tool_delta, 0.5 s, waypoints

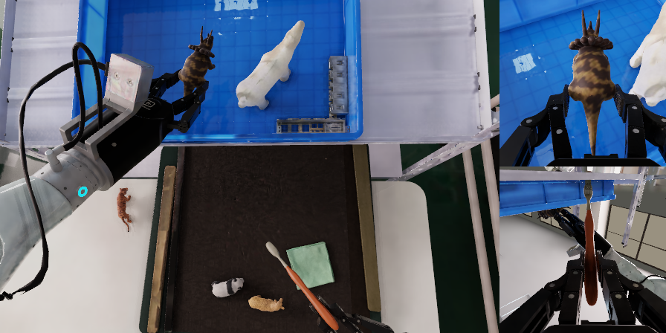R 57 545 -99, -68 -9 72, -73 8 -68, 13. L -150 482 273, 36 52 78, 90 3 -44, 47. Camera 895, -10 97 24, 99 10 0

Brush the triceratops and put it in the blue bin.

R500500501500500500487 L477496547505492503455
